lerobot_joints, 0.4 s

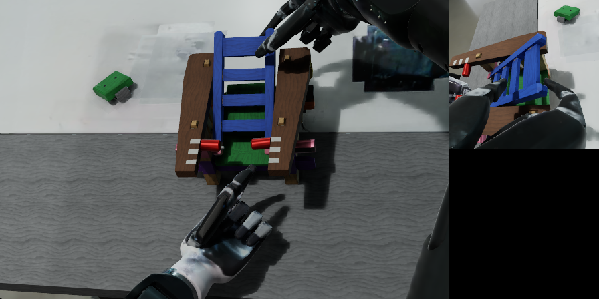R joints -81 -28 77 43 56 26 23, 577 -24 161, -26 77 -58, 94 7 -33, 43, tips 2 83 174, 5 148 186, -7 91 119, -28 92 121, -46 95 119. L joints -8 2 -40 -13 -64 -4 47, 401 -21 109, 68 -41 61, 67 4 -74, 26, tips 14 104 164, 16 154 170, 22 103 108, 41 105 108, 58 110 105. Camera -27 -184 720, 58 25 -77, 16 -97 -19
{"right_j1.pos": -80.9, "right_j2.pos": -28.3, "right_j3.pos": 77.2, "right_j4.pos": 42.6, "right_j5.pos": 55.9, "right_j6.pos": 25.6, "right_j7.pos": 23.1, "right_grip.pos": 45, "right_thumb_x.pos": 2.4, "right_thumb_y.pos": 82.5, "right_thumb_z.pos": 174.2, "right_index_x.pos": 4.6, "right_index_y.pos": 147.8, "right_index_z.pos": 185.9, "right_middle_x.pos": -7.4, "right_middle_y.pos": 90.6, "right_middle_z.pos": 119.1, "right_ring_x.pos": -27.5, "right_ring_y.pos": 92.3, "right_ring_z.pos": 121.5, "right_little_x.pos": -45.9, "right_little_y.pos": 95.0, "right_little_z.pos": 119.3, "left_j1.pos": -8.3, "left_j2.pos": 1.6, "left_j3.pos": -39.7, "left_j4.pos": -13.3, "left_j5.pos": -64.0, "left_j6.pos": -4.2, "left_j7.pos": 46.9, "left_grip.pos": 27, "left_thumb_x.pos": 13.6, "left_thumb_y.pos": 104.1, "left_thumb_z.pos": 163.7, "left_index_x.pos": 16.1, "left_index_y.pos": 154.3, "left_index_z.pos": 170.0, "left_middle_x.pos": 21.7, "left_middle_y.pos": 102.8, "left_middle_z.pos": 107.9, "left_ring_x.pos": 41.3, "left_ring_y.pos": 105.4, "left_ring_z.pos": 108.4, "left_little_x.pos": 57.9, "left_little_y.pos": 109.9, "left_little_z.pos": 104.6}

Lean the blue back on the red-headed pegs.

{"right_j1.pos": -79.0, "right_j2.pos": -35.5, "right_j3.pos": 78.0, "right_j4.pos": 28.5, "right_j5.pos": 62.8, "right_j6.pos": 22.5, "right_j7.pos": 12.6, "right_grip.pos": 43, "right_thumb_x.pos": 2.4, "right_thumb_y.pos": 83.1, "right_thumb_z.pos": 174.1, "right_index_x.pos": 4.5, "right_index_y.pos": 148.3, "right_index_z.pos": 185.9, "right_middle_x.pos": -7.3, "right_middle_y.pos": 90.6, "right_middle_z.pos": 119.1, "right_ring_x.pos": -27.5, "right_ring_y.pos": 92.3, "right_ring_z.pos": 121.5, "right_little_x.pos": -45.9, "right_little_y.pos": 95.0, "right_little_z.pos": 119.3, "left_j1.pos": -8.3, "left_j2.pos": 1.6, "left_j3.pos": -39.7, "left_j4.pos": -13.3, "left_j5.pos": -64.0, "left_j6.pos": -4.2, "left_j7.pos": 46.9, "left_grip.pos": 32, "left_thumb_x.pos": 13.6, "left_thumb_y.pos": 104.6, "left_thumb_z.pos": 163.6, "left_index_x.pos": 16.1, "left_index_y.pos": 153.6, "left_index_z.pos": 170.0, "left_middle_x.pos": 21.7, "left_middle_y.pos": 102.8, "left_middle_z.pos": 107.9, "left_ring_x.pos": 41.2, "left_ring_y.pos": 105.4, "left_ring_z.pos": 108.4, "left_little_x.pos": 57.9, "left_little_y.pos": 109.9, "left_little_z.pos": 104.6}
